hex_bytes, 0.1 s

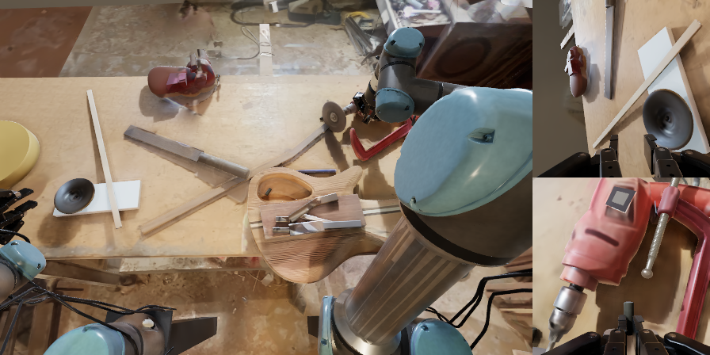R 337 683 555, 11 99 13, 79 -1 -61, 10. L -555 591 235, 17 57 80, -12 82 -56, 30. Camera 757, 1 90 45, 100 -1 0

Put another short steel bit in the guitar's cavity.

7DB7F5757800800800FED800800800800800800A88
